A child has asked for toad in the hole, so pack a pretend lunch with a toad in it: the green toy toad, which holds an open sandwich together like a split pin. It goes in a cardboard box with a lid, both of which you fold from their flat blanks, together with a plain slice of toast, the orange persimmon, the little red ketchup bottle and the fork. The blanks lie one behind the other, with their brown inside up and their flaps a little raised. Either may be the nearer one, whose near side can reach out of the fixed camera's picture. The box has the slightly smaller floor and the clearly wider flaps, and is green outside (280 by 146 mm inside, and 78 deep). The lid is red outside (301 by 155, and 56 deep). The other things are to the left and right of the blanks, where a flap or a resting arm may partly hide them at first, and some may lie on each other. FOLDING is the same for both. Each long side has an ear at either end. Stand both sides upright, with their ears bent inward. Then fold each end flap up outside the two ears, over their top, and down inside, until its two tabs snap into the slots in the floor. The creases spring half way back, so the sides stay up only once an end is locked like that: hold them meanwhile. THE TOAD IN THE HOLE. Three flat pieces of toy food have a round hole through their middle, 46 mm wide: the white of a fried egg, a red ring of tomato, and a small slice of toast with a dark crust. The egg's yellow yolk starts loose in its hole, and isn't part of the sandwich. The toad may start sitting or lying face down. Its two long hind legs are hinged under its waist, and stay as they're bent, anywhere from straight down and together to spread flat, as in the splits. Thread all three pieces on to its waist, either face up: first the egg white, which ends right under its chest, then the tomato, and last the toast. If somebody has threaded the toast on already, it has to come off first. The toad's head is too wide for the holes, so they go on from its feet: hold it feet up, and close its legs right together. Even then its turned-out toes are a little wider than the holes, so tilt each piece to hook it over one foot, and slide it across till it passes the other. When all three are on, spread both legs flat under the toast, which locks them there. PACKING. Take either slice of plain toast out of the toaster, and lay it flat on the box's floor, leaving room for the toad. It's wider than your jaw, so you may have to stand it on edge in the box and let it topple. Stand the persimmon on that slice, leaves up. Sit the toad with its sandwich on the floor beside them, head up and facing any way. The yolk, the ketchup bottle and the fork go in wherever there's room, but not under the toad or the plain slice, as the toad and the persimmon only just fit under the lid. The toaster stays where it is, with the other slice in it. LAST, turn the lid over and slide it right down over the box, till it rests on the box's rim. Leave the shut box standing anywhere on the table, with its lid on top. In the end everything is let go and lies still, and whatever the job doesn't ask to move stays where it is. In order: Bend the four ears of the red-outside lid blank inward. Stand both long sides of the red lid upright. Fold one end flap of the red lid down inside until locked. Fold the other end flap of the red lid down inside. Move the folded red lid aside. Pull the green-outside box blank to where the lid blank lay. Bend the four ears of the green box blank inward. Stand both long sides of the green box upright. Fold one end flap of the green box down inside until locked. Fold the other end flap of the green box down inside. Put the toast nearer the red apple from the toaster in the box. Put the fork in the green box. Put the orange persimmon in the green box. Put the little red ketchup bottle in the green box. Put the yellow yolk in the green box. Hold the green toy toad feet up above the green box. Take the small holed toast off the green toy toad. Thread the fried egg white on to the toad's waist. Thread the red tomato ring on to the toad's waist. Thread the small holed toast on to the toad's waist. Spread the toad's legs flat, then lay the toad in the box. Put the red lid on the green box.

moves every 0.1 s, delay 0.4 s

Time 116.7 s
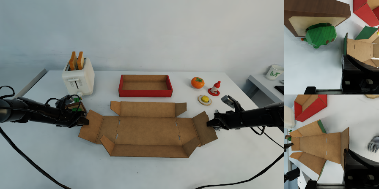C543 R575614325457584535589546499003 L444614325545583534587451503003

R480484502502501470499 L518483501502498530498
R479489501502500467499 L520487501503499533498
R478492502502499464499 L522491500503499534498
R478496502502499463499 L522495500502499535498
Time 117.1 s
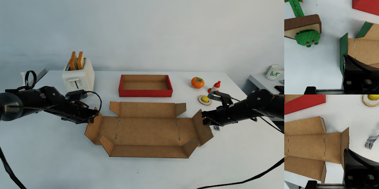C543 R569610324486593533599516498003 L450610324516593532599483500002

R478497502502499463499 L522495501502499536498
R478496502502499464499 L523494501503499536498
R484495502502499476527 L516495501503499524498
R490495502503498488527 L509497501503499511498
